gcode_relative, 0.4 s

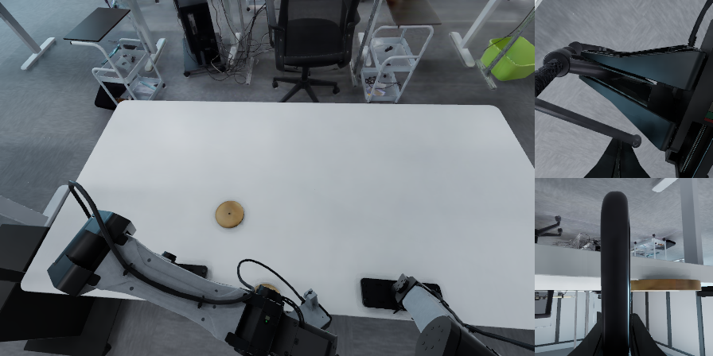R -117 -57 38, 72 40 -57, -49 87 -1, 13. L -135 -28 98, -25 -24 -94, -67 -66 34, 0. Camera -81 1 723, 50 8 -86, 8 -100 -4

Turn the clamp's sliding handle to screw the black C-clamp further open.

T1 G91 G1 X-0.4 Y-0.1 Z-0.3 A-0.2 B-0.1 C0.2 S0.0
T2 G91 G1 X16.9 Y-39.2 Z0.5 A-0.1 B0.0 C0.1 S0.0
